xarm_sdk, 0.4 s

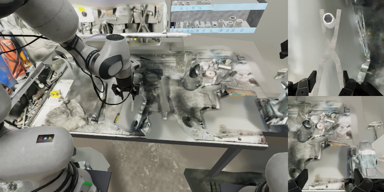R 350 -389 390, 49 -2 -87, 1 -100 2, 89. L 437 192 52, -1 0 -100, 7 -100 0, 56. Camera -100 1 699, 65 12 -75, 11 -99 -7
right.set_servo_cartesian([349.5, -388.5, 389.8, 178.6, -29.2, 1.2])
right.set_gripper_position(850)
left.set_servo_cartesian([436.9, 191.7, 52.1, -179.9, 0.3, 4.1])
left.set_gripper_position(534)

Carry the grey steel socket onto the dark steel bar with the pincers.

left.set_servo_cartesian([424.3, 211.5, 62.6, -180.0, 0.4, 4.9])
left.set_gripper_position(154)
